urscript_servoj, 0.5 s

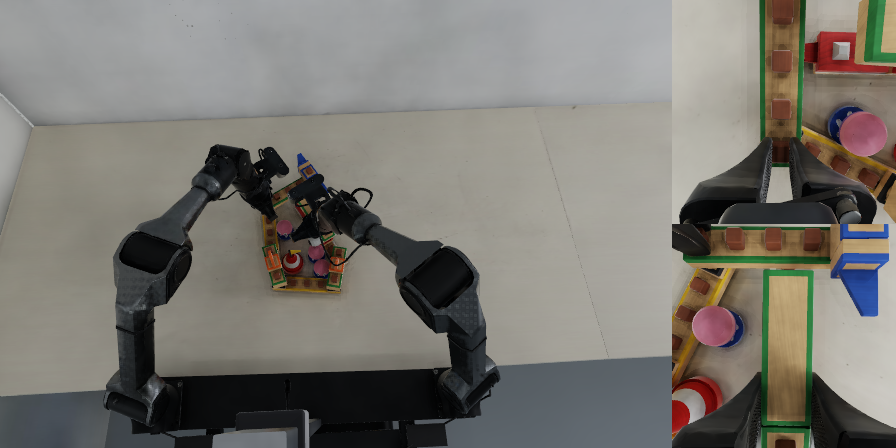R joints 37 114 -75 -2 32 8, 372 -33 78, 32 19 -93, 51 -86 0, 31. L joints -23 129 -101 -8 58 41, 437 94 66, 9 -17 -98, -86 -51 1, 13. Camera -40 -48 1013, 40 -3 -92, -5 -100 1
servoj([0.6445, 1.9928, -1.3046, -0.0431, 0.5586, 0.1344]) # right
rq_move(175) # right
servoj([-0.4012, 2.2567, -1.7660, -0.1382, 1.0070, 0.7188]) # left
rq_move(221) # left

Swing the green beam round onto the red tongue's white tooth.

servoj([0.6448, 1.9912, -1.3185, -0.0314, 0.5490, 0.1184]) # right
rq_move(255) # right
servoj([-0.3976, 2.2558, -1.7733, -0.1466, 0.9965, 0.7188]) # left
rq_move(255) # left
